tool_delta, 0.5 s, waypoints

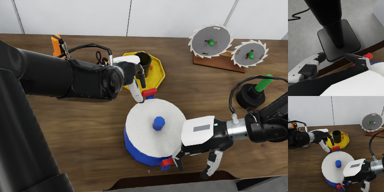R 212 609 167, -3 80 -60, -94 18 29, 42, tips -6 109 185, -5 171 180, -14 122 115, -33 124 111, -52 127 109. L 80 603 391, 55 81 -20, 12 17 98, 44, tips 10 110 183, 8 172 178, 17 124 114, 36 124 110, 55 128 108. Camera 724, 12 84 53, 99 -14 0

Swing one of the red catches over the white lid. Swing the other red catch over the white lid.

R483517487500500499508t500500500i500499500m500500500 L500477517500500500506t500501500l500500500
